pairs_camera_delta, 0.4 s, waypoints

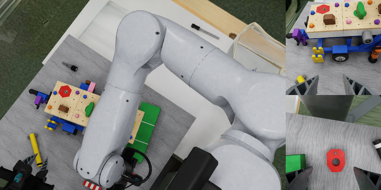R -40 239 1015, 24 33 91, -43 88 -20, 47. L -278 176 929, 17 -49 85, 94 33 1, 28. Camera 1240, 0 -23 -97

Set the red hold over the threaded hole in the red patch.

R: position x=+7 y=+17 z=+46 rotation rx=-0.5 ry=-0.8 rz=-2.7 grip=+1 | L: position x=+0 y=+0 z=+0 rotation rx=-0.1 ry=-0.1 rz=+0.0 grip=-1
